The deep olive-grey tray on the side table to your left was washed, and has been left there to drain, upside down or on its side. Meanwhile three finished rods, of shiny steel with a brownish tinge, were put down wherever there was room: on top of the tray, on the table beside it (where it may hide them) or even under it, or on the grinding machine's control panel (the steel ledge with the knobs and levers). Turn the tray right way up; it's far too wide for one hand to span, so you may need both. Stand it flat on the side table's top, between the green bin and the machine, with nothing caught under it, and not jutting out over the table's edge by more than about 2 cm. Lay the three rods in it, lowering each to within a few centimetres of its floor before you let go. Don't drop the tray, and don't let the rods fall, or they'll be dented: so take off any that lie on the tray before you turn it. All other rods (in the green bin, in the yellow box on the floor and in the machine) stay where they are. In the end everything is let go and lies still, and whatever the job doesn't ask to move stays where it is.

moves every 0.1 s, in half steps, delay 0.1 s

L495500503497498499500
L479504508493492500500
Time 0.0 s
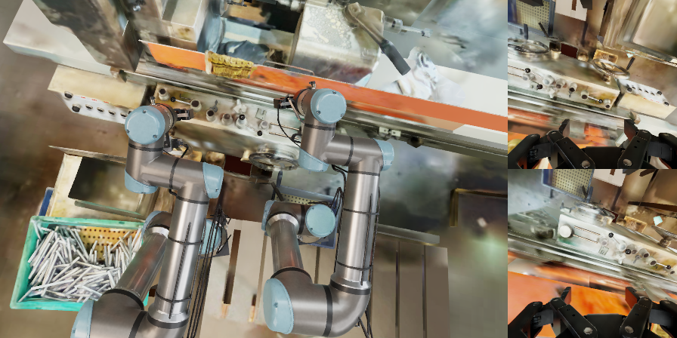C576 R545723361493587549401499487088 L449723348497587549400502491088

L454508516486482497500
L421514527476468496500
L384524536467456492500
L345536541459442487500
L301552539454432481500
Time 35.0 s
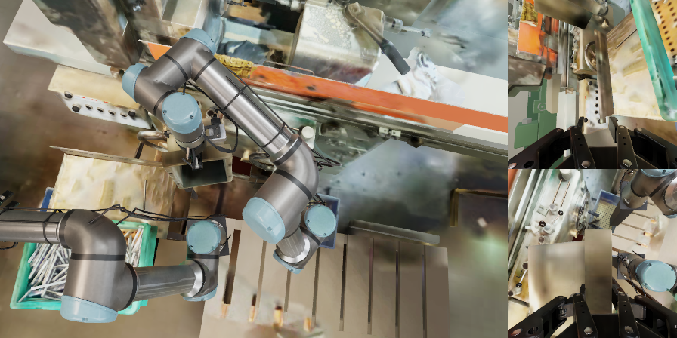C576 R471727314500600500514500401043 L322757287531553579488584448045

R509500506499512498490
R509500506499510498490
R510500505500510500490
R509500504500510500490
R509500504500510500490
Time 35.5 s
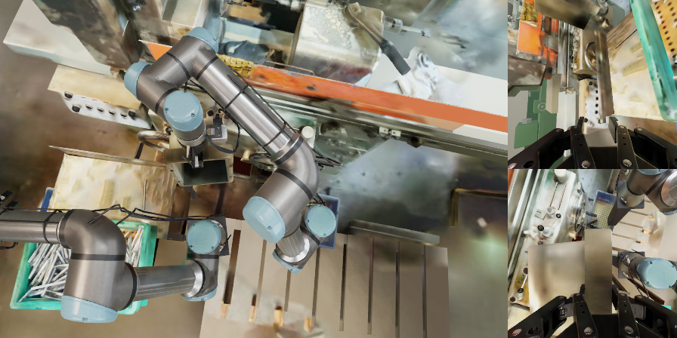C576 R472727315500600500509500400043 L322757287531553579488584448045

R508500505500510500490
R508498505500512500490
R508498505499510498490
R505498504499536498490
R505500504499562498490
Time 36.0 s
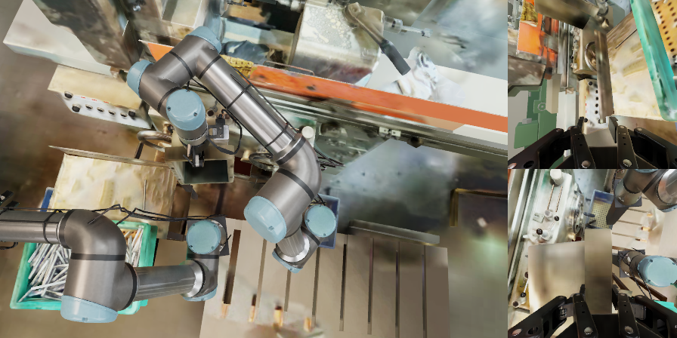C576 R473727316500600500503500400043 L322757287531553579488584448045

R504500502499598498490
R503500501499626498490
R503500501499648498490
R503500501499664498490
R503500501499670498490
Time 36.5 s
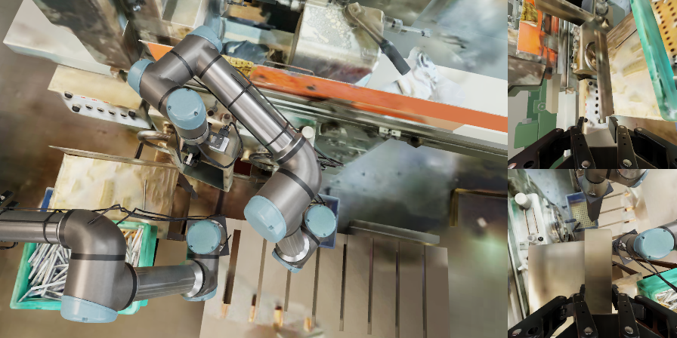C576 R473727316500600500447500415043 L322757287531553579488584448045

R501500502499670498490
R501500502499658498490
R500500500499646498490
R500500500499620498490
R500502500499598498490
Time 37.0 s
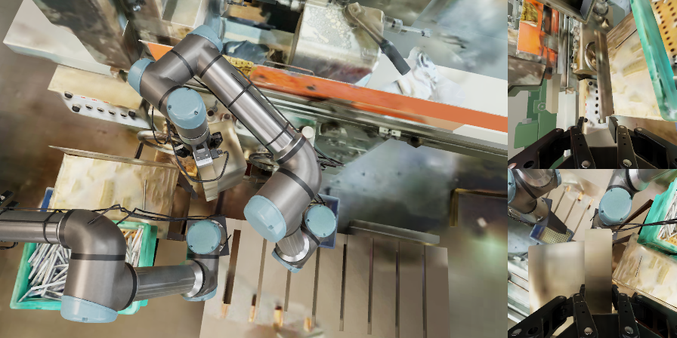C576 R473727316500600500402500482043 L322757287531553579488584448045

R500502500499566498490
R502502499499540498490
R502502499499522498490
R503502501499510498490
R503502501
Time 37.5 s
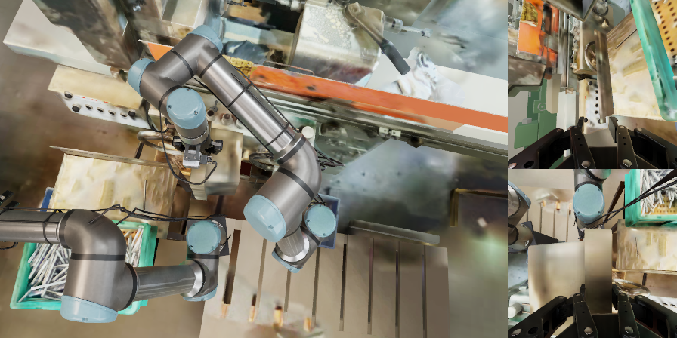C576 R473727316500600500400500509043 L322757287531553579488584448045

R503502501
R501500502
R500500500
R517500501
R549500503
R567500502
R559498501
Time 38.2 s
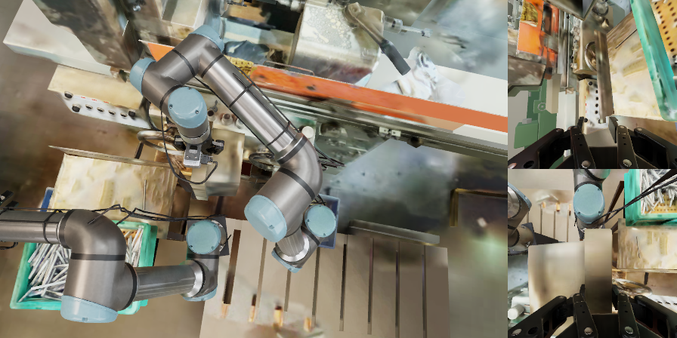C576 R476727316500600499400500510043 L322757287531553579488584448045

R542498500
R526500501
R513500499
R507500500
R504500500
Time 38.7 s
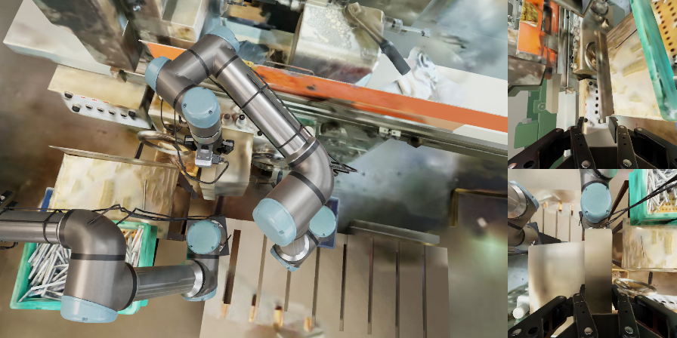C576 R481727316500600499400500510043 L322757287531553579488584448045

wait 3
L506504506500502500500
L521514520497508502500
L548530544490518506500
L579548569484530512500
L613568593478542518500
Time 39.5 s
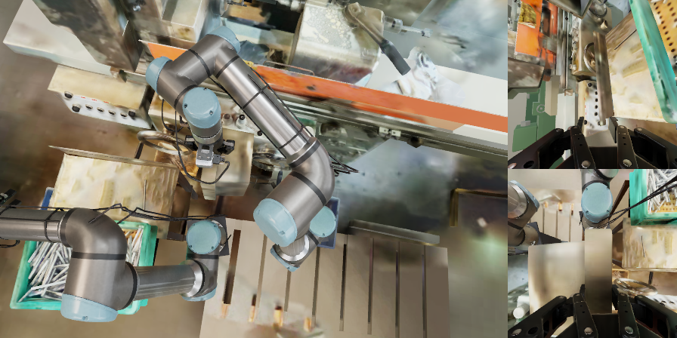C576 R481727316500600499400500510043 L326759290534555576484583447045

L645588608472552524500
L674606612467562530500
L698622609462570535500
L657596580468554529500
L666604570469558533500
